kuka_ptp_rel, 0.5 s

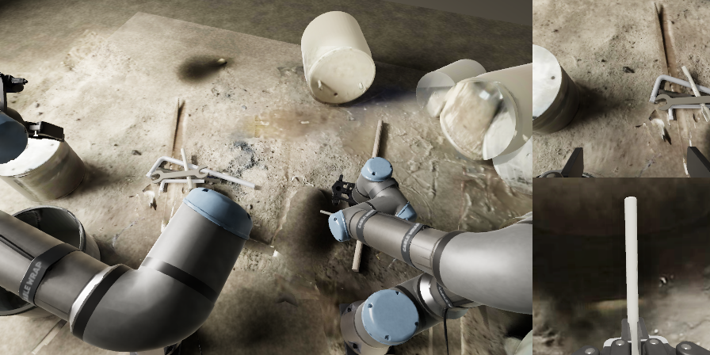R joints -70 -87 -144 -39 90 -50, 349 -316 28, 0 -1 -100, 94 -33 0, 9. L joints -24 -66 -102 -89 64 63, 375 534 435, 48 1 -88, 0 -100 -2, 88. Camera -124 4 996, 56 -2 -83, -1 -100 1

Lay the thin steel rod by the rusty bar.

R: PTP_REL {A1 -0.13, A2 -0.32, A3 -0.02, A4 0.29, A5 0.12, A6 -0.17}
R: GRIP(25.9)
